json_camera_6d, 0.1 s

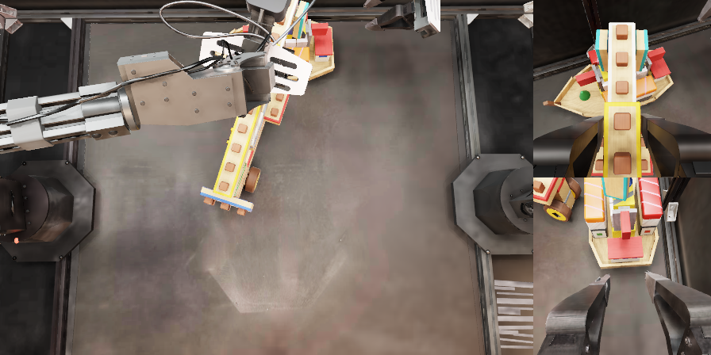R 186 -291 587, -70 10 70, -1 -99 13, 33. L 2 -195 530, 21 -50 84, 95 32 -4, 31. Camera 697, 0 -13 -99
{"right": {"position": [0.186, -0.291, 0.587], "rotation": [-0.710, -0.083, -0.699, -0.014, -0.991, 0.132], "gripper": 0.033}, "left": {"position": [0.002, -0.195, 0.530], "rotation": [0.243, -0.806, -0.539, 0.948, 0.315, -0.044], "gripper": 0.031}}

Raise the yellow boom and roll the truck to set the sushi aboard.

{"right": {"position": [0.186, -0.292, 0.587], "rotation": [-0.709, -0.082, -0.700, -0.014, -0.991, 0.130], "gripper": 0.034}, "left": {"position": [0.002, -0.196, 0.532], "rotation": [0.248, -0.810, -0.532, 0.948, 0.316, -0.038], "gripper": 0.000}}
